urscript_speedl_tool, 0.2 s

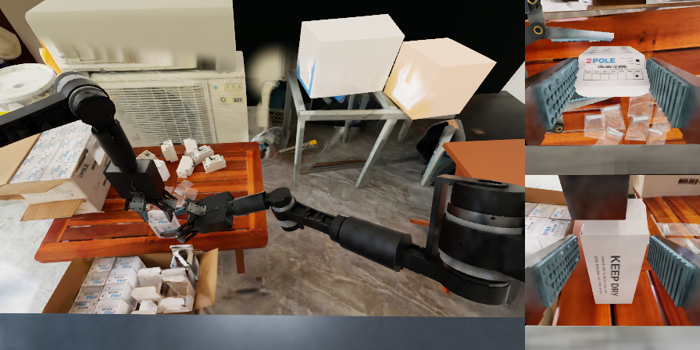R -271 647 363, -91 41 1, 1 0 100, 60. L -282 594 355, -1 100 0, -100 -1 0, 57. Base. Camera 704, 0 76 65, 100 0 0

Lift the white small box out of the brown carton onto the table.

speedl(in_tool([0.000, 0.000, 0.000, 0.00, 0.00, 0.00]), a=5) # right
rq_move(69) # right
speedl(in_tool([0.000, 0.000, 0.006, 0.00, 0.00, 0.00]), a=5) # left
rq_move(88) # left
set_base([0.000, 0.000, 0.00])
